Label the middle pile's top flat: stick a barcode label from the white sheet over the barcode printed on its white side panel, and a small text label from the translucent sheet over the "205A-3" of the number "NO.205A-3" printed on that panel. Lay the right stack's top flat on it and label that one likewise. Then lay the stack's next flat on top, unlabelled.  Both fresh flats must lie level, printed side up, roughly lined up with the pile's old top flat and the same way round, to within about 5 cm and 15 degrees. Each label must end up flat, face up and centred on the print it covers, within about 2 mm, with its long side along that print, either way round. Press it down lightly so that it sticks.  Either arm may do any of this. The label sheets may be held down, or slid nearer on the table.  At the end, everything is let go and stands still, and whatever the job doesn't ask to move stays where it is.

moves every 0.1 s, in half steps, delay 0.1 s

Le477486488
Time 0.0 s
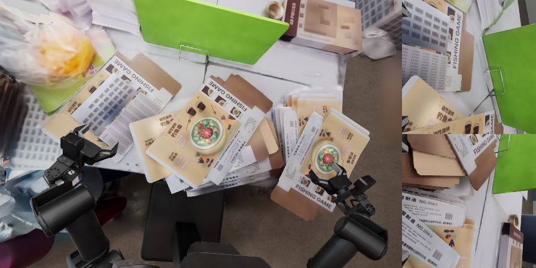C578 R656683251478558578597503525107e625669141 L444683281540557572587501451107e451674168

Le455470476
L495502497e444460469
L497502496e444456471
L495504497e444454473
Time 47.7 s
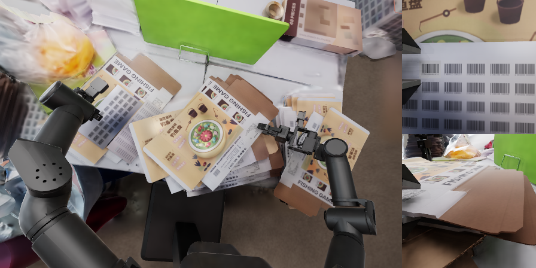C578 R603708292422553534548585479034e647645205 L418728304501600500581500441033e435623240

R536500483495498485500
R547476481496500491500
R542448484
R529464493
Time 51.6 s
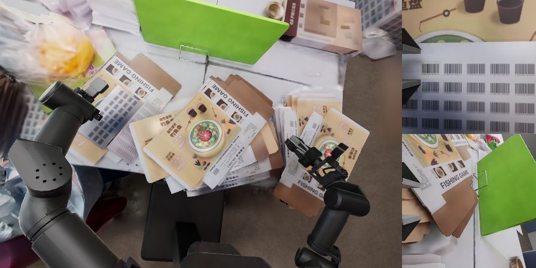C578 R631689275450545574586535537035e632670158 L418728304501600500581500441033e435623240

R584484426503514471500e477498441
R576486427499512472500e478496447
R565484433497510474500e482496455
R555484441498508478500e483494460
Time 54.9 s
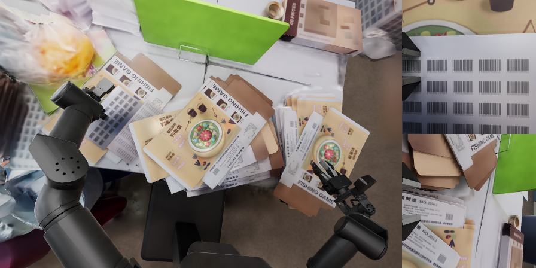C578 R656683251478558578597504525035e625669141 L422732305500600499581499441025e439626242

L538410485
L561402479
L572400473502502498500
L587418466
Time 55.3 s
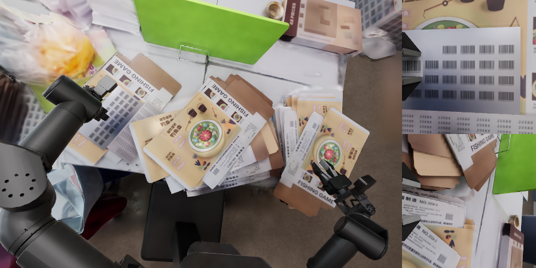C578 R656683251478558578597503525035e625669141 L430715300499600499581500441025e429614236

L597436460504504497500
L607462452
L611478450502504500500
L614490443
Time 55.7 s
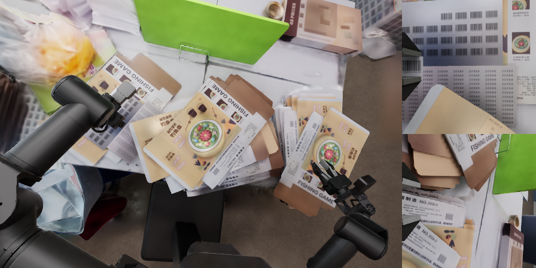C578 R656683251478558578597503525035e625669141 L450705291500600500580500440025e425610233

L614494443500504498500
L616494443
L616496443500504500500e523492524
L616496443e530490531
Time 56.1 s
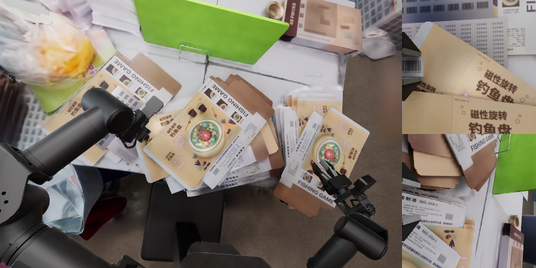C578 R656683251478558578597503525035e625669141 L474703279501600500579500439025e427611235

L609494442500506502500
L611496441
L615498441
L613500439498504498500
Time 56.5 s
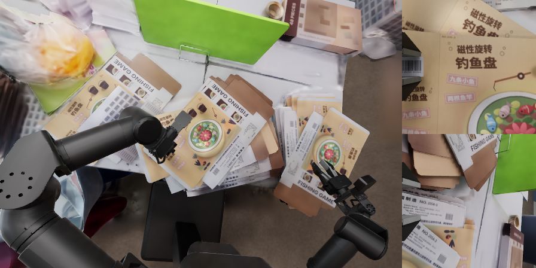C578 R656683251478558578597503525035e625669141 L497702268500600501578501438025e435611242

L613500439
L613500439
L615500437500504500500
L615500439
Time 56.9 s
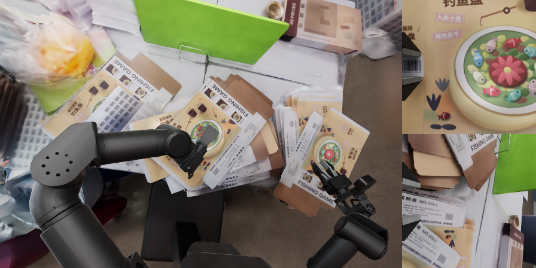C578 R656683251478558578597503525035e625669141 L521702256500600500578500437025e448614250

L617500438
L608504442500504500500e601512529
L600508448e600510523
L567526468
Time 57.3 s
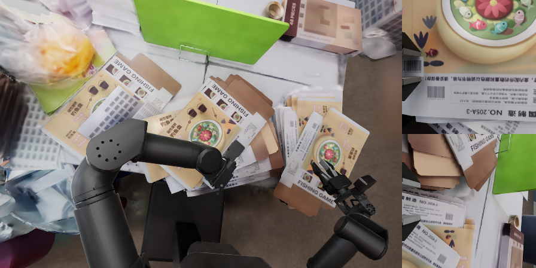C578 R656683251478558578597503525035e625669141 L543703243500600500576500436025e466617256

L541540480
L517528491
L506510497
hold
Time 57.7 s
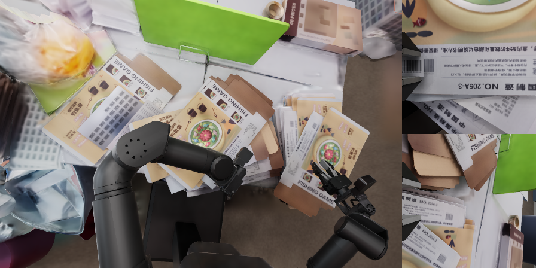C578 R656683251478558578597503525035e625669141 L551708239500600500576500435025e475621257

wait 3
L500504502
L500508502
L500510502
L500506502
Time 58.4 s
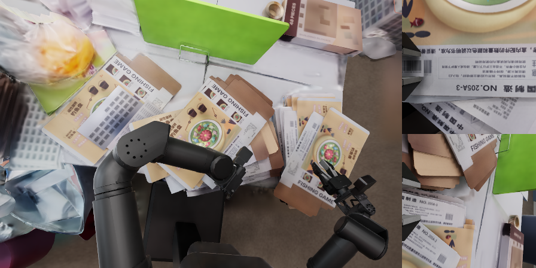C578 R656683251478558578597503525035e625669141 L551709240500600500576500435025e475621257

L500506500
L500508500
L500512500
L500510500
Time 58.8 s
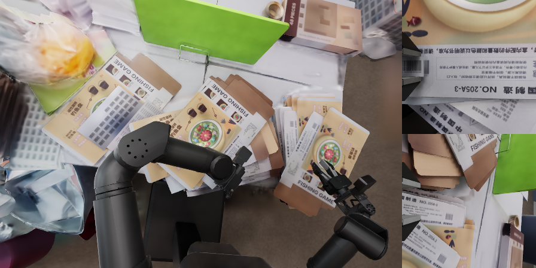C578 R656683251478558578597503525035e625669141 L551710240500600500576500435025e476622257

L500508498
L500508498
L500510500
L500510500
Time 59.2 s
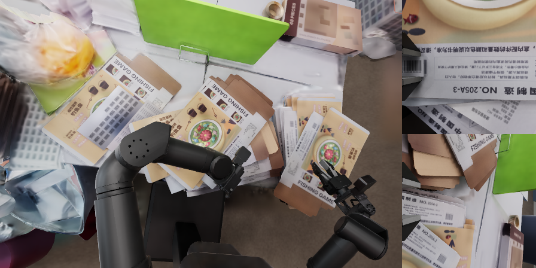C578 R656683251478558578597503525035e625669141 L551712240500600500576500435025e476623257

L500510500
L500510500
L500500500
L500500500
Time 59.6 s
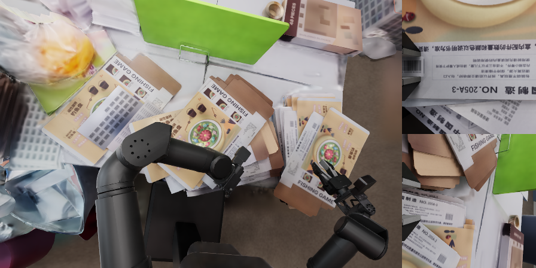C578 R656683251478558578597503525035e625669141 L551713240500600500576500435025e476624257

L500498500
L498496500
hold
L498498500500500500515
L498498500500500500515
L498486500500500500512
L500474500
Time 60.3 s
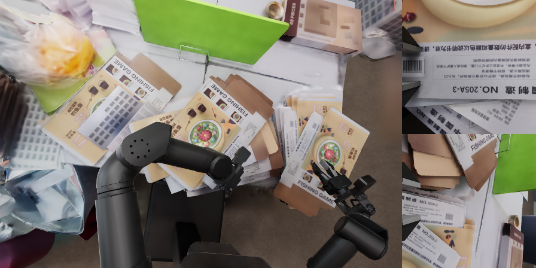C578 R656683251478558578597503525035e625669141 L551713240500600500576500435038e475623257

L454470514
L405470527
L380474536500496500500
L384474531
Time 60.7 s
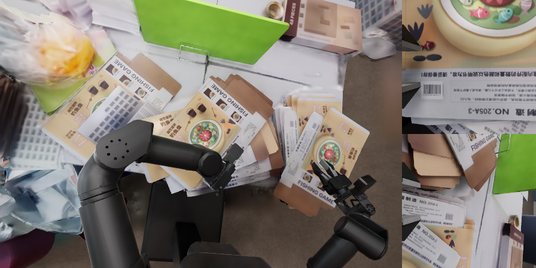C578 R656683251478558578597503525035e625669141 L539707243500600500576500435040e464618255

L382480531
L382486531502496500500
L380492532
L381498529
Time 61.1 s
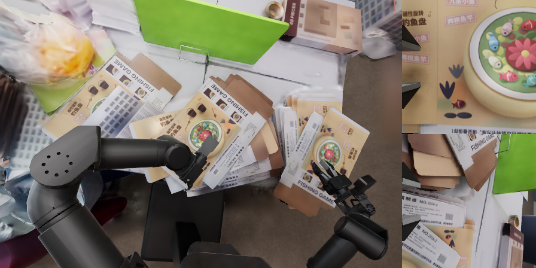C578 R656683251478558578597503525035e625669141 L515704249501600500577500436040e442612247

L380500532500496502500
L380500532
L380500534500494500500
L380502534
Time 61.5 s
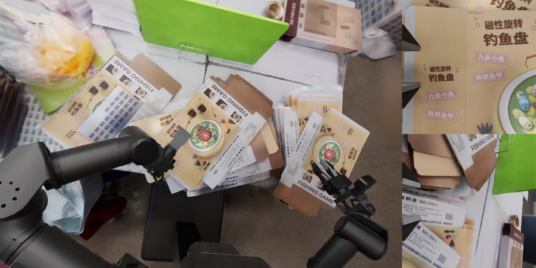C578 R656683251478558578597503525035e625669141 L491704255500600500578500437040e427610234

L380500534
L380500534502494502500
L382506531502494502500
L385512529
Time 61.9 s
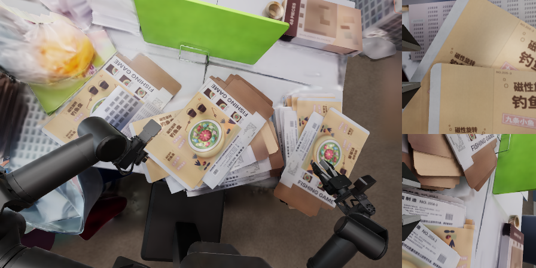C578 R656683251478558578597503525035e625669141 L466705261500600500579500439040e417610222

L394532519500496500490
L402550511500496500490
L418570496498496500485
L430580492498496500490
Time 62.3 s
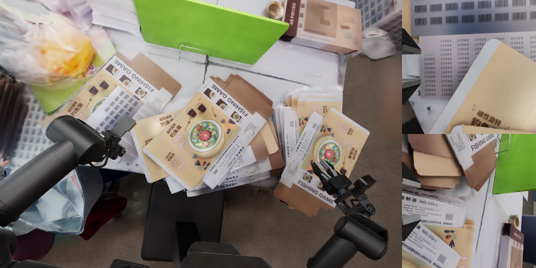C578 R656683251478558578597503525035e625669141 L445712266500600501580501440030e413611214

L454584490498498500492
L472582491
L491550494
L495518493
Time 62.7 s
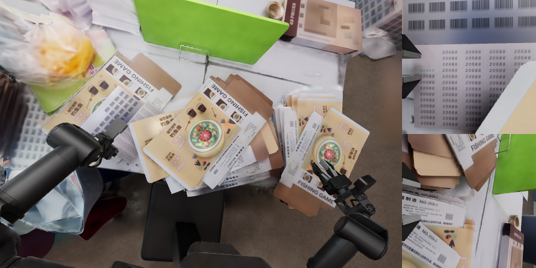C578 R656683251478558578597503525035e625669141 L437727265500600501581500441021e414614215

hold
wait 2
L512514508
L523526514
L516526507
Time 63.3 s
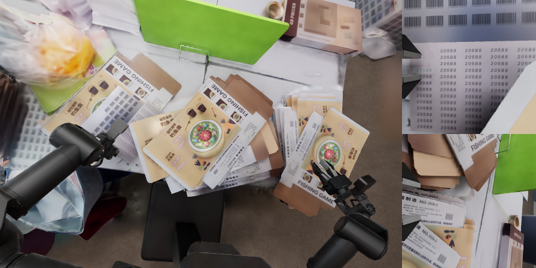C578 R656683251478558578597503525035e625669141 L438730266500600501581500441021e415615217

L504520499
L497514496
L500510500
L498506500500498500486
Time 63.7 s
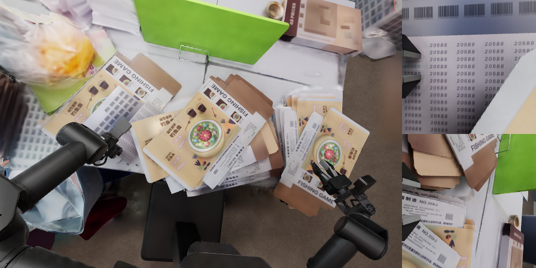C578 R656683251478558578597503525035e625669141 L440734266500600500581500441021e417616220

L500502500500498500486
L498500500500500500491
hold
hold
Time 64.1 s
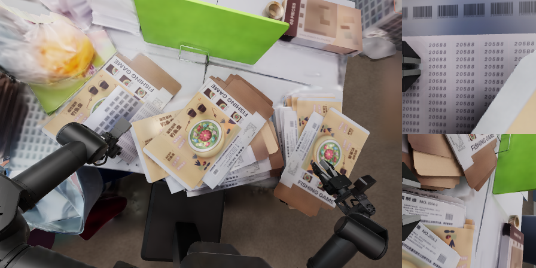C578 R656683251478558578597503525035e625669141 L440734267500600500581500441008e417617220

hold
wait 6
L504474499
L506450499
L527424503
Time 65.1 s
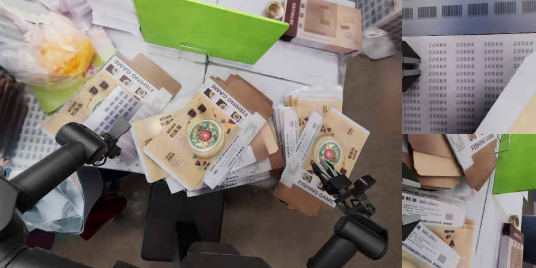C578 R656683251478558578597503525035e625669141 L439731265500600499581500441008e416616219

L543412502
L563404503
L573402501
L591420500504504499500
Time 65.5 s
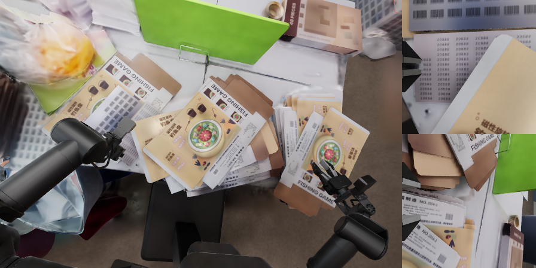C578 R656683251478558578597503525035e625669141 L448714264500600499581500442008e415612216

L601440496504506499500
L616464489500506500500
L624480490
L627492485500506500500
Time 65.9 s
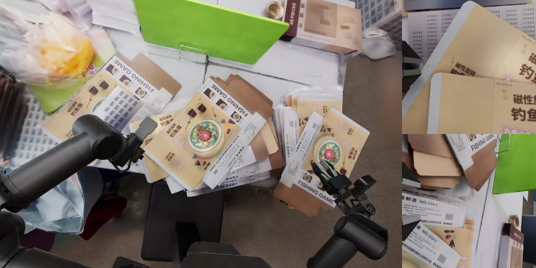C578 R656683251478558578597503525035e625669141 L470704262500600500581500441008e419609224

L626496479500506500500
L628496479
L628496479500506498500
L628496479500506498500
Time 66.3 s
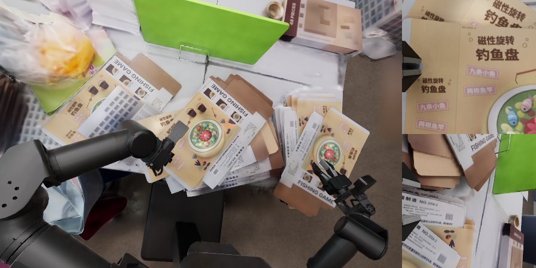C578 R656683251478558578597503525035e625669141 L495703259500600500580501440008e431610238

L630496479
L631496481500506500500
L631496481e610500558
L631496483e616500548
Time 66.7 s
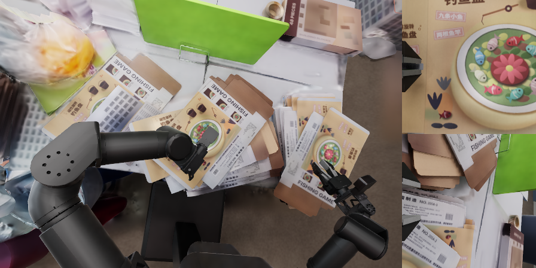C578 R656683251478558578597503525035e625669141 L521702255500600500578500438008e449611250

L627498483
L629498483
L631498481500504500500
L621502482
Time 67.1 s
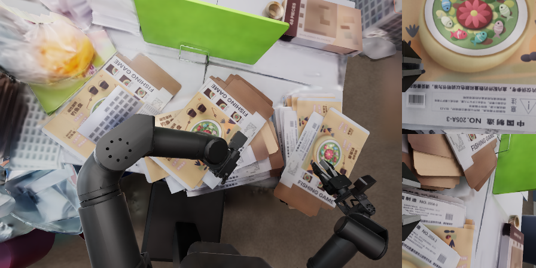C578 R656683251478558578597503525035e625669141 L547702252500600500578501437008e472612258

L611506484
L577524486
L551536489e545550490
L521526494e517540493
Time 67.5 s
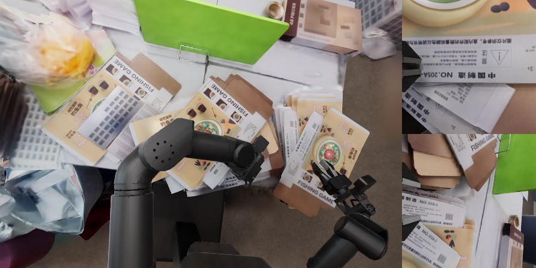C578 R656683251478558578597503525035e625669141 L566705250500600501577501436008e490616258

L511508492
L506498497
L504498497
L504498497
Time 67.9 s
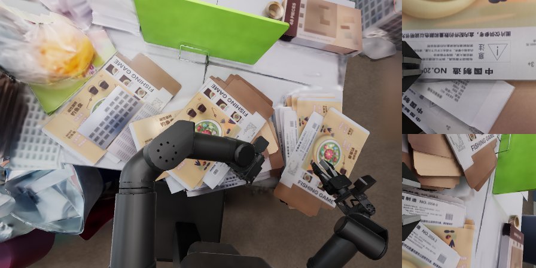C578 R656683251478558578597503525035e625669141 L567708250499600500577501436008e492620257

L504498497
L504498497
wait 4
L500504500
L500508498
L500510498
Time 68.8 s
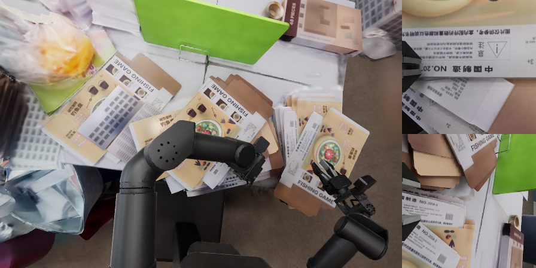C578 R656683251478558578597503525035e625669141 L568708249500600500577501436008e492621257

L500508498e495524495
L500508500e493528495
L500510498
L498510502
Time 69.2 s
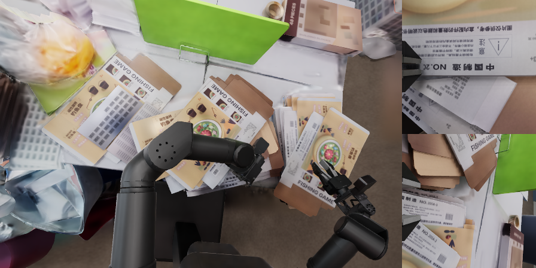C578 R656683251478558578597503525035e625669141 L568709249500600500576500436008e492624256

L498508502
L498510502
L500512500
L500512500e497522494
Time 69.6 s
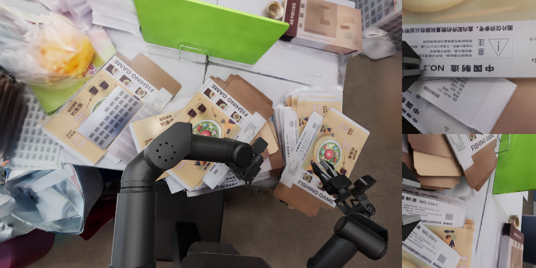C578 R656683251478558578597503525035e625669141 L568711249500600500577500436008e492626256

L500510500e495522495
L498510498
L498510500
L498510502
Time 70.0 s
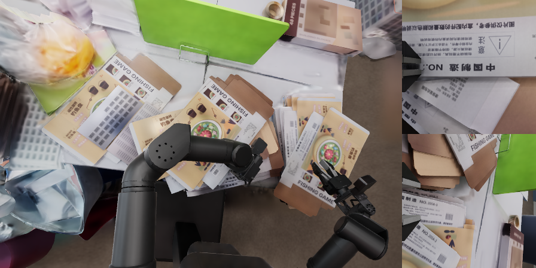C578 R656683251478558578597503525035e625669141 L568713249500600500577500436008e492628255

L500500500
hold
L500498500
hold
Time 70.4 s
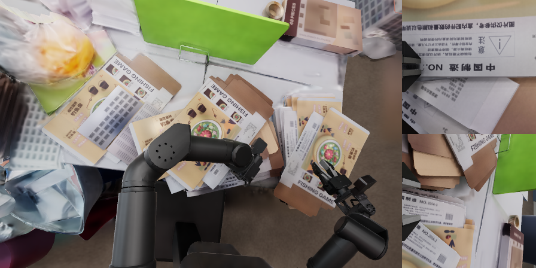C578 R656683251478558578597503525035e624669141 L568713249500600500577500436008e492629255

hold
R497506484503522518500 L500500500500500500518
R493514471506542535500 L500498500500500500518
R489516463508550543500 L500488500500500500513
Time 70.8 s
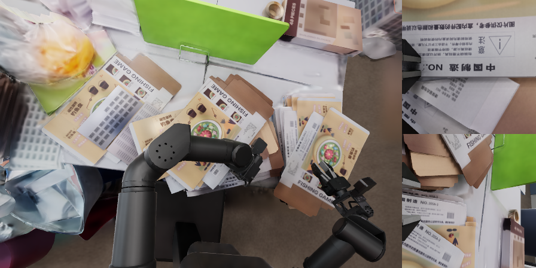C578 R656685249481556581598512515035e619671142 L568713249500600500577500436016e491628255

R492510465510550543500 L500476500
R494510465509552541500 L451462509
R494512465509552541500e455480439 L401454516
R497520452504552544500 L374454523500496500500
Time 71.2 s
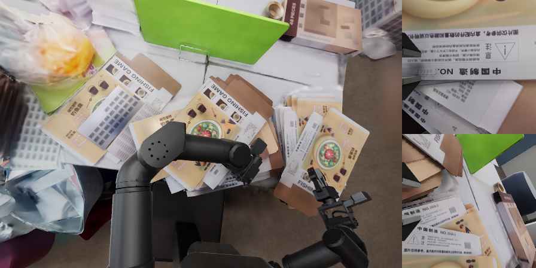C578 R653687244495546589590541484035e600676142 L562707249500600500576500435024e485626256

R498528443503558550500e485424360 L379456516
R498532433502566559500e483406351 L375466516
R495540428501568563500e479396360 L373472517502496500500e384452474
R493550424499566563500e477400384 L371482517e385454462
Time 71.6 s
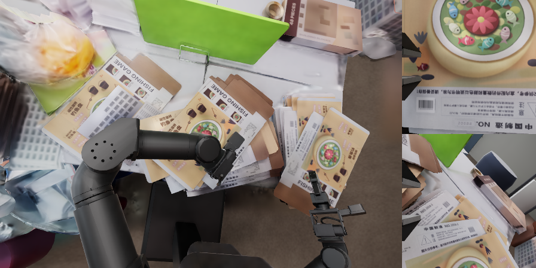C578 R653687238513540591566565462035e597666124 L537700252500600500577500437024e460619254

R482552434497554553500 L369484517
R477534453502546546500 L369488515
R480526459506546544500e489448461 L369488515500496500500
R480526459505546542500e496454466 L369488515
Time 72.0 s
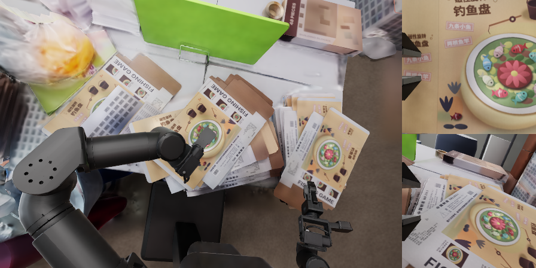C578 R652694226533546582517583447035e592652108 L511697255500600500578500437024e438612244

R475526460505544542500 L371488515
R466526459506536535500 L371486517500496500500
R462528458509530527500e492464479 L369486519500494500500
R450534456510518512500e497452474 L369486519502494500500
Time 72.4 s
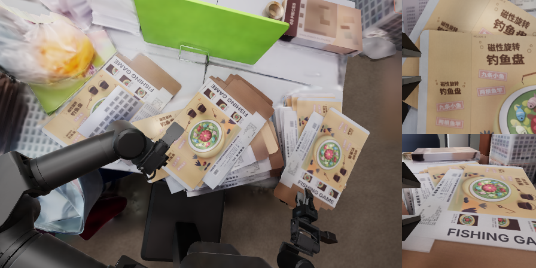C578 R648698218544552573479585452035e589644104 L484695258500600500579500438024e422610229

R433538457511506502500 L369486519
R428544450510500498500 L371486517500494500500
R429546446511500496500e493460483 L371484517
R427548444509500494500e500470488 L369484517
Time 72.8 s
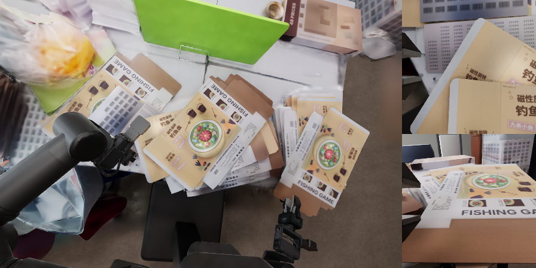C578 R636704210548543576477590463035e586636100 L458693261500600499580500440024e414609214

R424548449509500494500 L371484517
R454530468 L426490507
R483516485e506498499 L475494498
Re512500498
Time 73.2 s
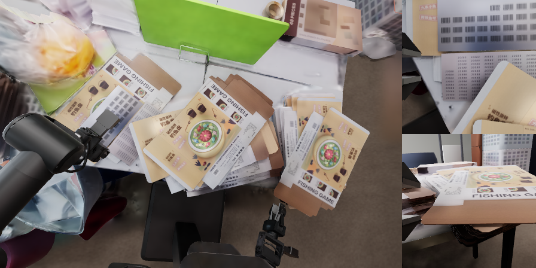C578 R626711202550537578480593468035e584633098 L439691264500600500581500441024e410609205

hold
hold
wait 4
R503528506522500486500
R506558511544500472500
